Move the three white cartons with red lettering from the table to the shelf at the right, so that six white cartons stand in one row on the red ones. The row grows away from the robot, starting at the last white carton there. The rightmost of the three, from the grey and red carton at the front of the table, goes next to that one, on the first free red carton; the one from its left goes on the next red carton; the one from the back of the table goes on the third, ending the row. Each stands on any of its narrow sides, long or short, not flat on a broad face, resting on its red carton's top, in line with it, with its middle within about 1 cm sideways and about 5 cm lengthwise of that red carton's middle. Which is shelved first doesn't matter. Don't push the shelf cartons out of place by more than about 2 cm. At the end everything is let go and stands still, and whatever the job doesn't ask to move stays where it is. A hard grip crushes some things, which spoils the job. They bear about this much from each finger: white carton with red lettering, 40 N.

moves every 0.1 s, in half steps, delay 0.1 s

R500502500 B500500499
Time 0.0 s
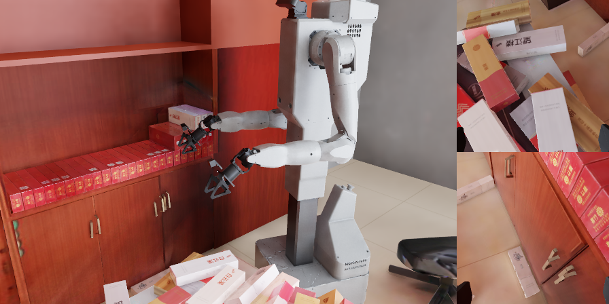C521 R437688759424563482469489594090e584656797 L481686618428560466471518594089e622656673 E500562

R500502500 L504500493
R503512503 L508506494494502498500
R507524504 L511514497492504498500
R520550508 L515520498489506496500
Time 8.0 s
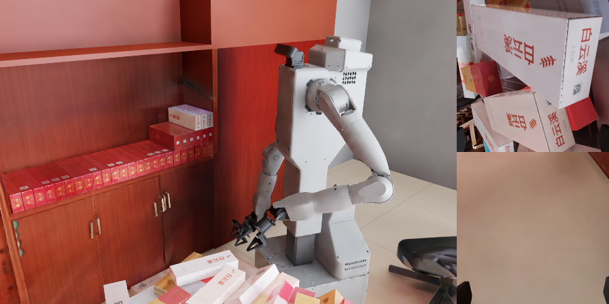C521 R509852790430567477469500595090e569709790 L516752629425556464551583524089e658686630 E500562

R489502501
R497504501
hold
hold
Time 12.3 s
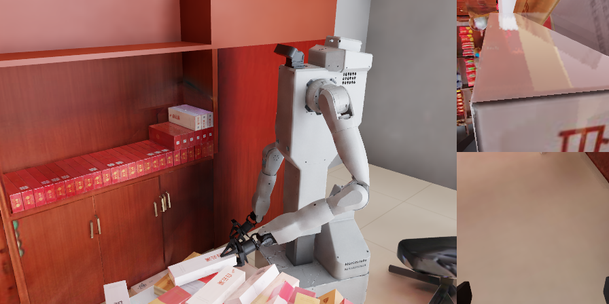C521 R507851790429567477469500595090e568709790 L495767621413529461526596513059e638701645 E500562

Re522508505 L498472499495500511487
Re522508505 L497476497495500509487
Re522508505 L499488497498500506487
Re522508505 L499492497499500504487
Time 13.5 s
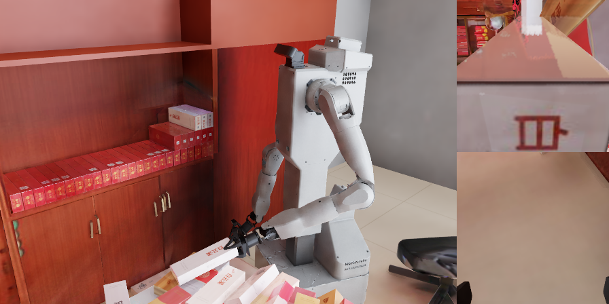C521 R507851790429567477469500595090e568709790 L497758623412524460521597511043e644700645 E500562

Re522506505 L493426496495500511500
Re522506505 L494424500495500509500
Re522508505 L488408505495500509500
Re522506505 L483392507493500510500
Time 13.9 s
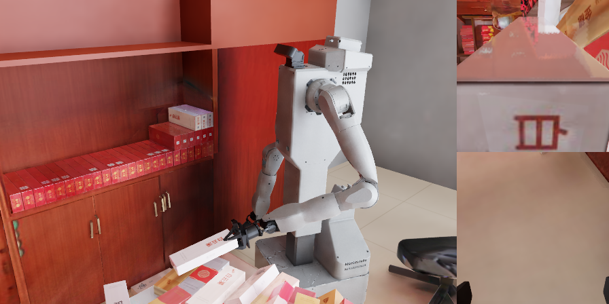C521 R507851790429567477469500595090e568709790 L497746623411521459518598511043e647697642 E500562

Re522506505 L478376510492500512500
Re522506505 L476368509492500512500
Re522506505 L476364511492498512500
Re522506505 L473362513492500512500
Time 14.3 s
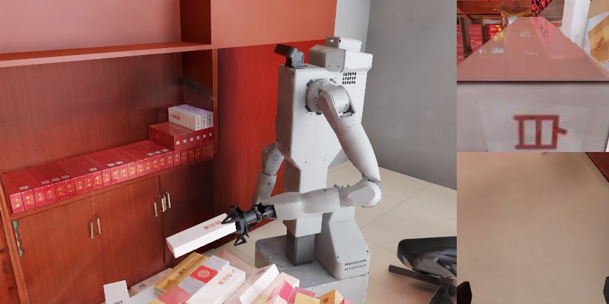C521 R507851790429567477469500595090e568709790 L494726626411518458516598509043e648695637 E500562

Re522506505 L471356512494500513500
Re522506505 L471352512491500514500
Re522506505 L472354510491498514500e472506489
Re522506505 L473358513491498514500e468512501
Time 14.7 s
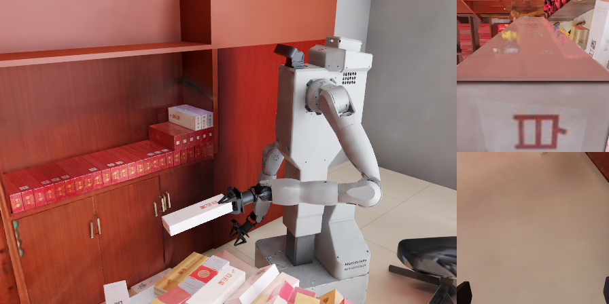C521 R507851790429567477469500595090e568709790 L490704629411515457513599507043e645693632 E500562

Re522506505 L477370514493498515500
Re522506505 L478380518494500513500
Re522506505 L480398511495500511500e467518511
Re522506505 L485406502492498512500e471524525
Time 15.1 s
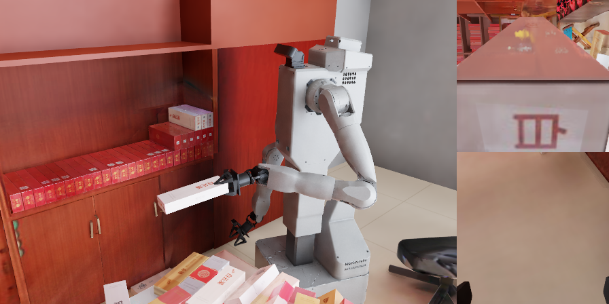C521 R507851790429567477469500595090e568709790 L487686633411512457510599507043e640693631 E500562

Re524508505 L491430503496498511500
Re522506505 L491454510500500508500
Re522506505 L494468505496500505500e490522532
Re522506505 L495470496496500507500e493528544
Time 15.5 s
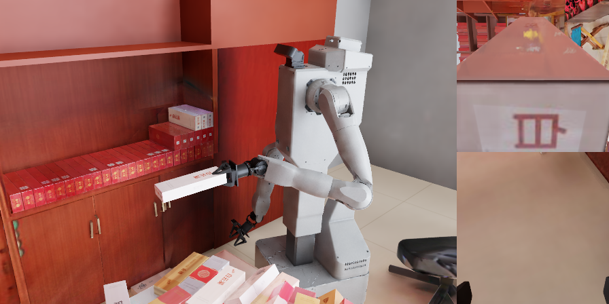C521 R508851790429567477469500595090e568709790 L485675634411510456508600506043e636696634 E500562

Re522506505 L499474497497498510500
Re522506505 L500488506498500506500
Re522506505 L499488502
Re522506505 L499480496496500507500
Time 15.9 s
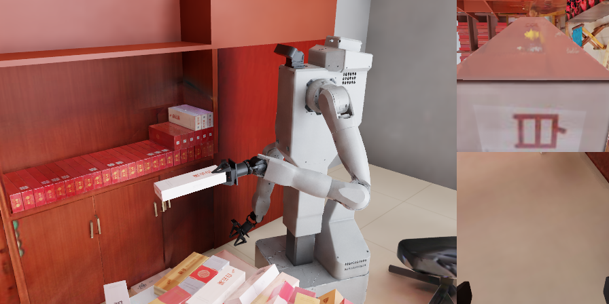C521 R508851790429567477469500595090e568709790 L484674634411509456508600505043e636699640 E500562

Re522506505 L499480496496500507500
Re522506505 L499486497
Re522506505 L500494500
Re522506505
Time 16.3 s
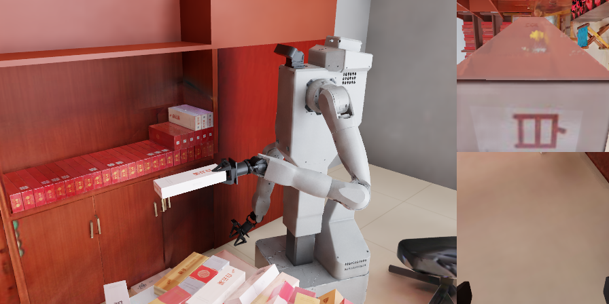C521 R508851790429567477469500595090e568709790 L484672633411507456506600504043e636699640 E500562

Re522506505
Re522506505
Re522506505
Re522506505
Re522506505
B501500494
B502499488
B503499483
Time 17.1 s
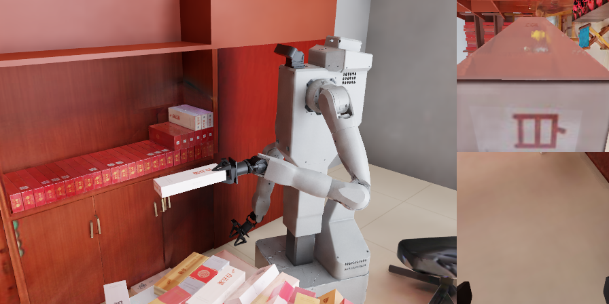C521 R508851790429567477470500595090e569709790 L484671633410506456505600504043e635699640 E500562

L500504500 B504498481
L499504502 B505497481
L499504502 B505497481
L499504502 B505497481
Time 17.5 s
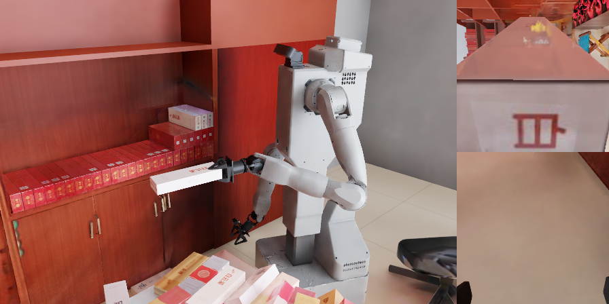C521 R509851793429567480473500596090e570709791 L480671638409506459505600503043e631699638 E500562

L500504500 B505497481
L500504500 B505497481
L500504500 B505496481
L500504500 B505496481
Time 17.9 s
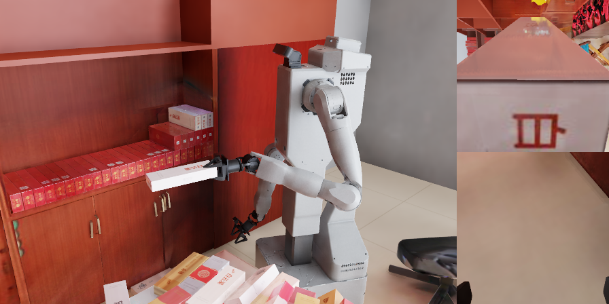C521 R510851797428567483477500597090e571709793 L474671643407506463505600503043e626699637 E500562

L500504500 B505496481
L500504500 B505497481
L500504500 B505497482
L500504500 B505497482
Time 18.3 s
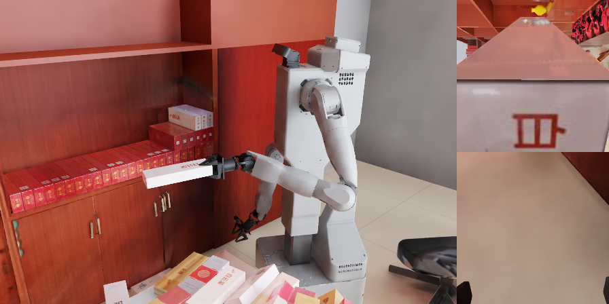C521 R511851801427567485480500598090e571709794 L470671648406506466505600503043e621699637 E500562

L500504500 B505497482
L500504500 B505497481
L500504500 B505497481
L500504500 B505497481
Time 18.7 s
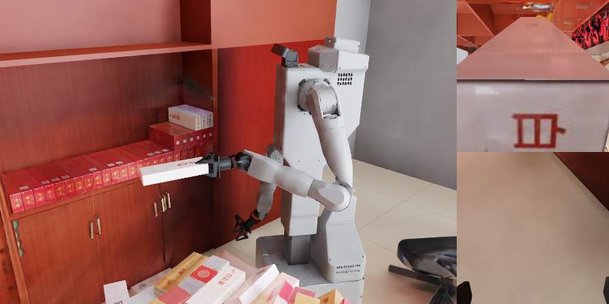C521 R512851804427567488484500599090e572709795 L466671653405506470505600503043e616699636 E500562

L500504500 B505496481
L500504500 B505496481
L500504500 B505496481
L500504500 B505497481
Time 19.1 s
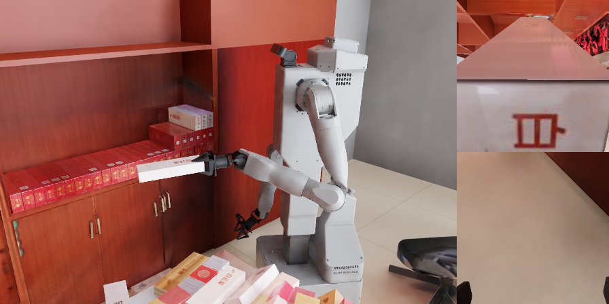C521 R514851809426567491489500599090e574709797 L461671660404506474505600503043e610699636 E500562

L500504500 B505497481
B505497481
L500504500 B505497482
L500504500 B505497482
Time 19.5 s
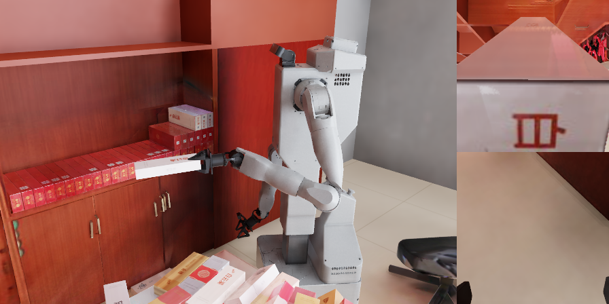C521 R516851812426567494492500600090e575709798 L457671665403506478505600502043e605699636 E500562

B505497482
L500504500 B505497481
L500504500 B505497481
B505497481
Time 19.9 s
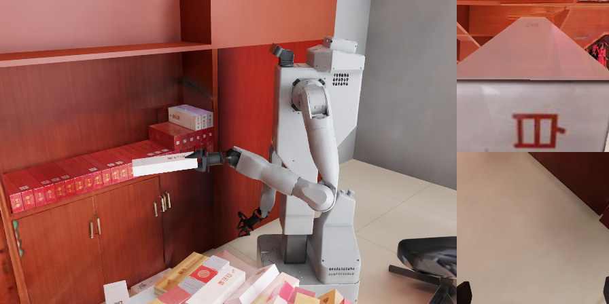C521 R518851816426567497497500600090e576709799 L453671672402506482505600502043e600699636 E500562

L500504500 B505497481
B505497481
B505497481
B505497481
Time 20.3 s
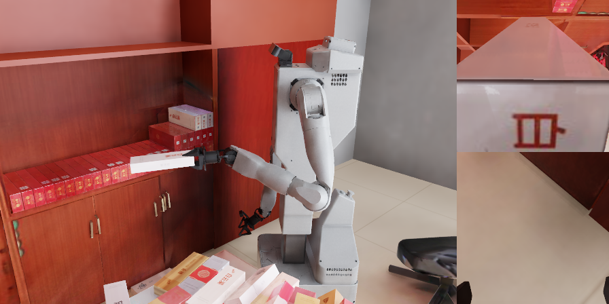C521 R520851820426567500501500600090e578709801 L449671678401506486506600502043e595699637 E500562

B505497482
L500504500 B505497482
B505497481
B505497481
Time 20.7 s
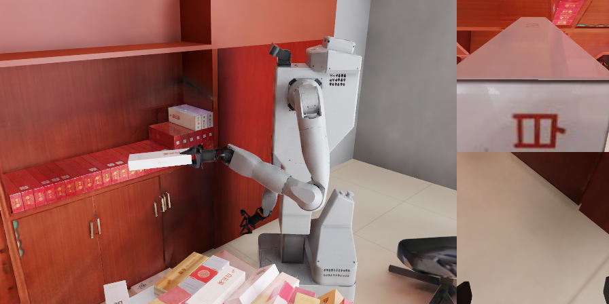C521 R522851823426567503505500600090e579709802 L446671684401506490506600502043e589699637 E500562

L500504500 B505497481
B505497481
B505497481
B505497482
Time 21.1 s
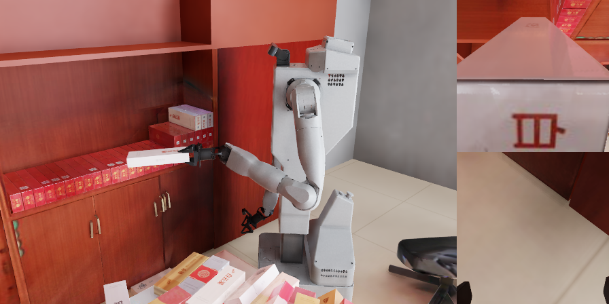C521 R524851826426567506509500600090e581709803 L442671691400506494506600501043e584699638 E500562

B506497482
B506497481
B506497481
L500504500 B505497481
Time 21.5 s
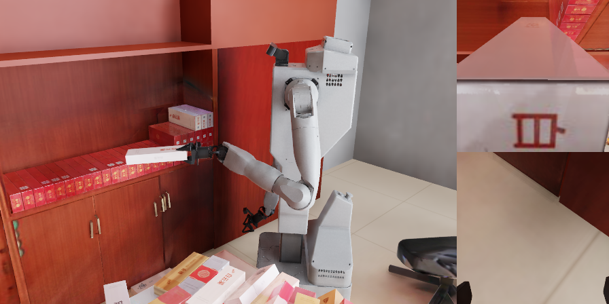C521 R527851830426567509513500599090e582709804 L439671698400506498506600501043e579699639 E500562

B505497481
B505497481
B505497482
B505497482
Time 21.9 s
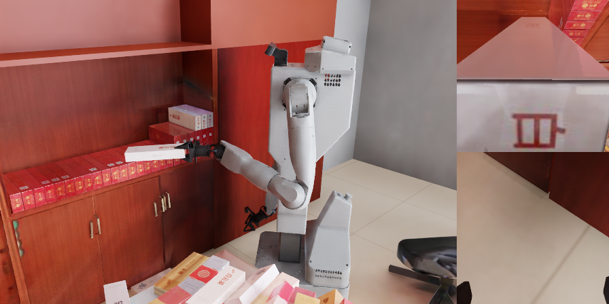C521 R529851833427567512517500599090e583709805 L437671704400506502506600501043e574699641 E500562

B505497482
B506497481
B506497481
B506497481
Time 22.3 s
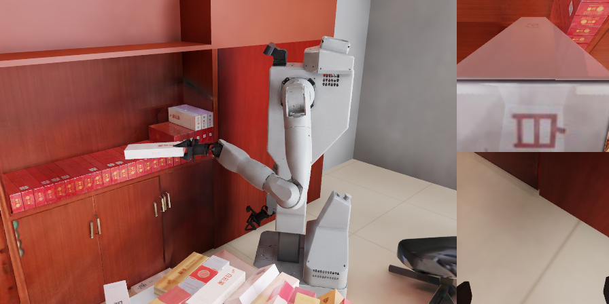C521 R532851835427567515520500598090e585709806 L435671710400506505506600501043e570699642 E500562

B505497481
B505497481
B504498487
L500504500 B503498493
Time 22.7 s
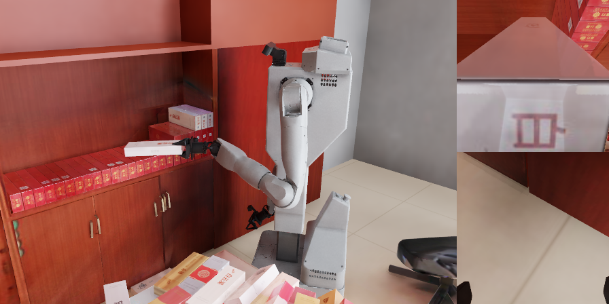C521 R534851839428567517524500597090e586709807 L433671717401506509506600501043e565699643 E500562

hold
hold
hold
hold
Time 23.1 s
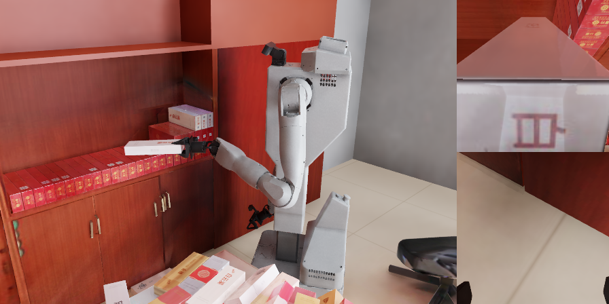C521 R536851840428567519526500597090e587709807 L432671720401506511506600500043e563699644 E500562

hold
L501504502
Re521506492 L502502506504502499500e516518527
Re521506492 L503502510506502498500e520522536
Re521506492 L504502515511504495500
Re521506492 L509506525514506492500
Re521506492 L510502530520508490500
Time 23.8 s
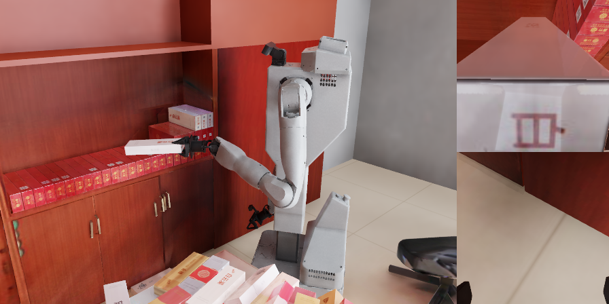C521 R536851840428567519526500597090e587709807 L432671723401508513508599505043e565702650 E500562

Re521506492 L509494533525510491500e515522546
Re521506492 L510492545528512490500e512524553
Re521506492 L511492547532512489500
Re521506492 L512494551534514487500
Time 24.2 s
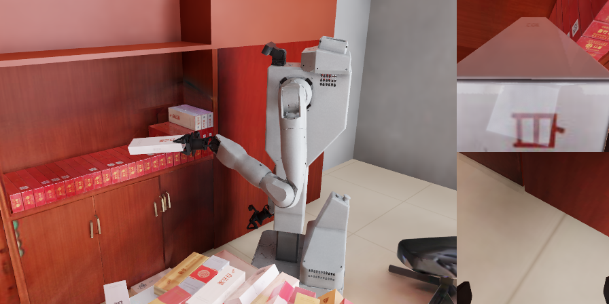C521 R536851840428567519526500597090e587709807 L433671729403512521517596521043e567704657 E500562

Re521506492 L512490551534516487500
Re521506492 L512488551534516487500
Re521506492 L510488553534514489500
Re521506492 L510490553532514489500
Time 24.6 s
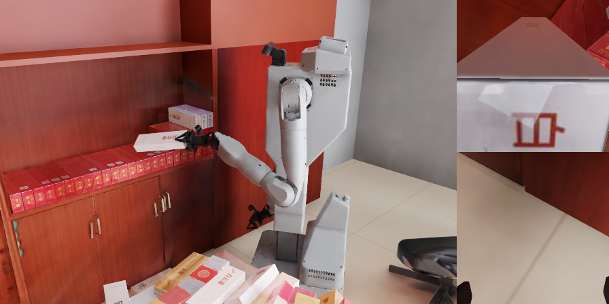C521 R536851840428567519526500597090e587709807 L435669738407515534529587540043e569707667 E500562

Re521506492 L513492555534516487500
Re521506492 L512494551534516487500
Re521506492 L509496549532514487500
Re521506492 L510496551530514488500
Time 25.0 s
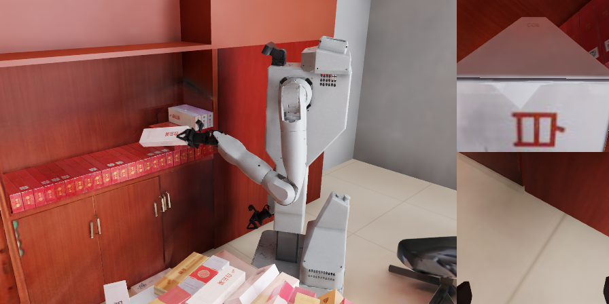C521 R536851840428567519526500597090e587709807 L437668747411515544539575554043e570709676 E500562

Re521506492 L512496553530516488500
Re521506492 L512494551530516490500
Re521506492 L511496549532514487500
Re521506492 L513498548530514488500
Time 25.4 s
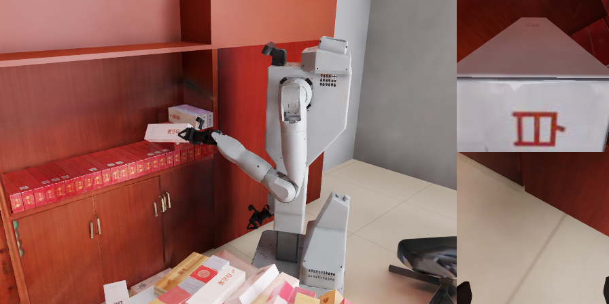C521 R536851840428567519526500597090e587709807 L439667756417512555551557565043e572710687 E500562

Re521506492 L514496550530516490500
Re521506492 L514496550530516490500e504504530
Re521506492 L513498548530516488500e500502523
Re521506492 L513496546526514491500
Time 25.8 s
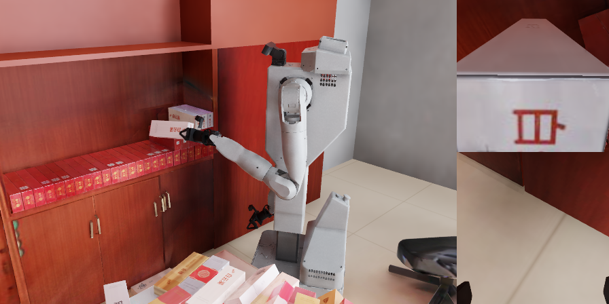C521 R536851840428567519526500597090e587709807 L441667764422507563560539570043e574710695 E500562

Re521506492 L513496548526514491500
Re521506492 L513494548528516490500e499502519
Re521506492 L515494548528516490500e494504508
Re521506492 L513494540523514494500
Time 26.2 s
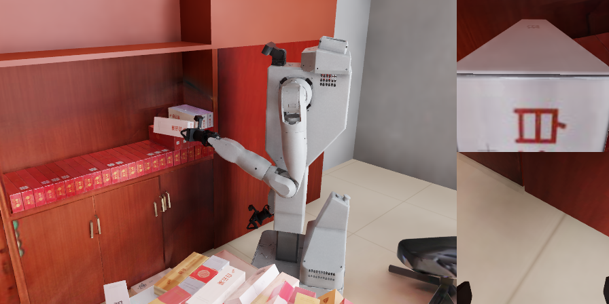C521 R536851840428567519526500597090e587709807 L442666771427502568567521571043e575710700 E500562

Re523506492 L511496534521512494500
Re521506492 L512494528516510498500e492504494
Re523506492 L512492528514510498500e489504482
Re521506492 L510494520512510499500
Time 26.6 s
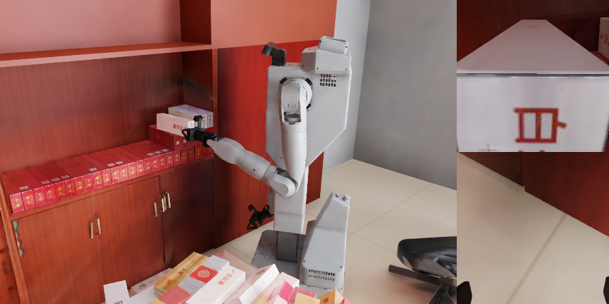C521 R536851840428567519526500597090e587709807 L443666776430497571571510570043e574710701 E500562

Re521506492 L510496520512510499500
Re521506492 L512494522512508499500e493504491
Re521506492 L513494525513510496500e490504486
Re521506492 L510494522510510499500
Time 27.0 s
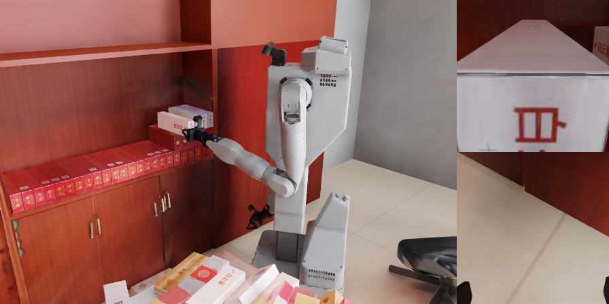C521 R536851840428567519526500597090e587709807 L443666778431494572572503569043e573710699 E500562

Re521506492 L509496518508508500500
Re521506492 L510492514509506502500
Re521506492 L512492513508506500500e491504484
Re521506492 L512494513506506500500e487504477
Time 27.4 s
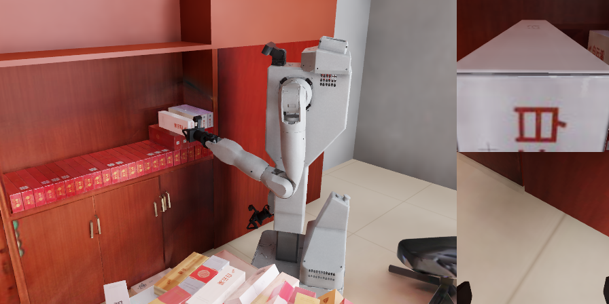C521 R536851840428567519526500597090e587709807 L443666780432493573574500568043e572710698 E500562

Re521506492 L511496511503508503500
Re521506492 L508496508503508503500
Re521506492 L507494509504506501500
Re521506492 L508492508504504501500
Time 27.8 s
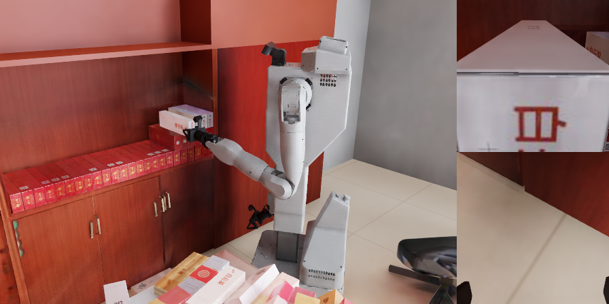C521 R536851840428567519526500597090e587709807 L444666781433492574574499567043e571710695 E500562

Re521506492 L508492508504506501500
Re521506492 L508496506
Re521506492 L505498505
Re521506492
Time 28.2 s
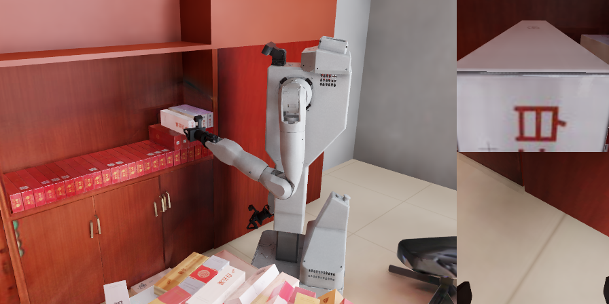C521 R536851840428567519526500597090e587709807 L445666782435491576576499565043e570710695 E500562

Re523506492
Re521506492
hold
L501500502
Re521506492 L500502508
Re521506492 L502504514
Re521506492 L501506525e489504497
Re521506492 L501512533498498501500e485502500
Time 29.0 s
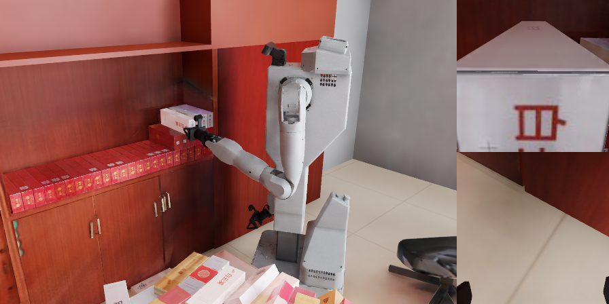C521 R536851840428567519526500597090e587709807 L445664783435490575576498565043e570710696 E500562

Re521506492 L501514543
Re521506492 L498514546
Re521506492 L498516552
Re521506492 L499512558498498499500
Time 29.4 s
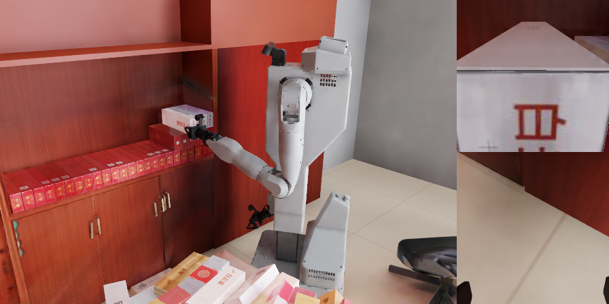C521 R536851840428567519526500597090e587709807 L445666791434491575575499566043e568710698 E500562

Re521506492 L502510562e475500515
Re521506492 L502510560e471500508
Re521506492 L497514551
Re521506492 L495516541
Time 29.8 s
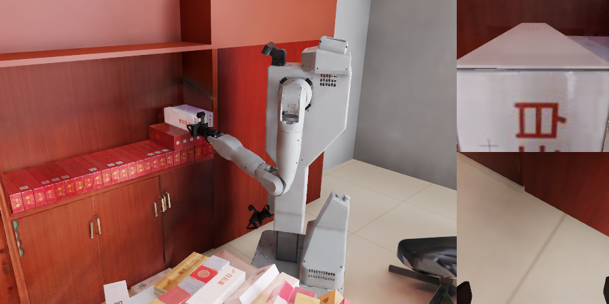C521 R536851840428567519526500597090e587709807 L447666805435491576576498565043e564710703 E500562

Re523506492 L495518535
Re521506492 L499514534e478500502
Re521506492 L503510524e476502488
Re521506492 L500512516
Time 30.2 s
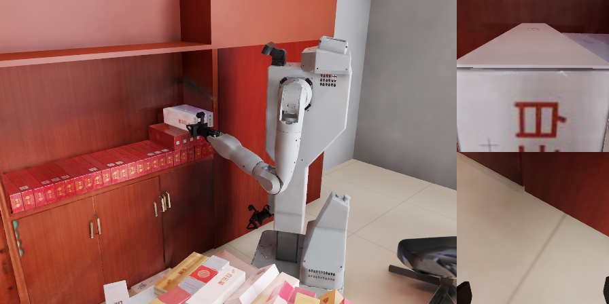C521 R536851840428567519526500597090e587709807 L447668811434491575575498566043e562709705 E500562

Re521506492 L494518508
Re521506492 L491520505
Re521506492 L498518509e484502488
Re521506492 L499514511e482502486
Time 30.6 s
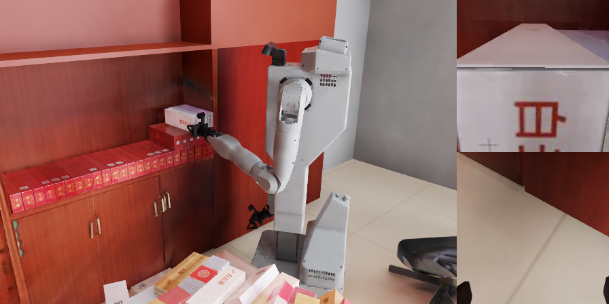C521 R536851840428567519526500597090e587709807 L447670813434492575575498566043e560709704 E500562

Re521506492 L498512507
Re521506492 L497518505
Re521506492 L497520505
Re521506492 L498520507e487502491
